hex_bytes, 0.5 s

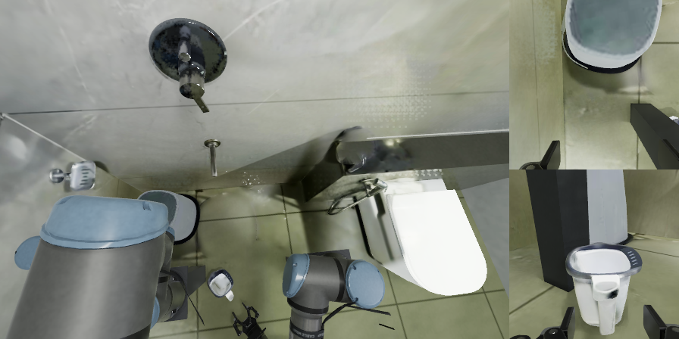R -9 1329 -303, -63 26 74, 76 0 65, 64. L -469 859 -10, 0 100 0, 99 0 10, 87. Camera 1457, 6 94 35, 100 -6 0

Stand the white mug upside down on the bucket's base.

7BF80F92D7FC7FE7FA46380080080080080080000F
